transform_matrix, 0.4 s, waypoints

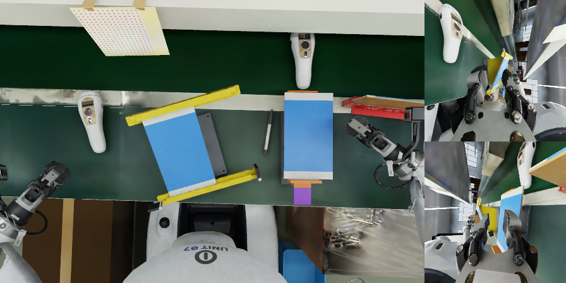R 370 -373 170, 65 73 -21, 10 -36 -93, 30. L 249 372 220, 76 -56 -32, 11 -36 92, 30. Camera 298 -12 962, 3 1 -100, 0 -100 -1
right matrix: 0.751 0.100 0.653 0.370 -0.586 -0.356 0.729 -0.373 0.305 -0.929 -0.209 0.170; gripper: 0.030
left matrix: 0.634 0.114 0.765 0.249 0.743 -0.364 -0.561 0.372 0.214 0.924 -0.316 0.220; gripper: 0.030

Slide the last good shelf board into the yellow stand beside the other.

right matrix: 0.650 0.048 0.759 0.306 -0.753 -0.091 0.651 -0.388 0.101 -0.995 -0.023 0.121
left matrix: 0.583 0.016 0.812 0.256 0.812 -0.039 -0.582 0.316 0.022 0.999 -0.036 0.251
